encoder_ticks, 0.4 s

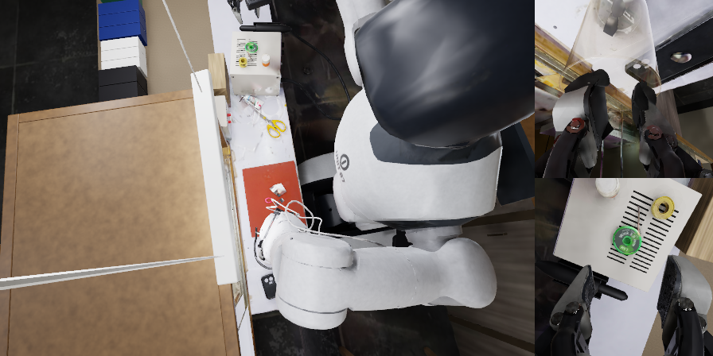R joints 72 -44 -129 -69 -91 -25 -78, 259 -588 298, -9 38 -92, 97 23 0, 57. L joints 142 97 -112 -115 18 -8 -26, 308 166 111, 14 20 -97, -83 56 0, 17. Camera 318 149 1094, -4 -24 -97, -99 16 0
2870,1552,584,1263,1017,1760,1161,57,3667,3151,776,738,2254,1954,1747,17

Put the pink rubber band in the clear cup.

2870,1552,584,1263,1017,1760,1161,56,3605,3132,759,702,2244,1926,1750,17
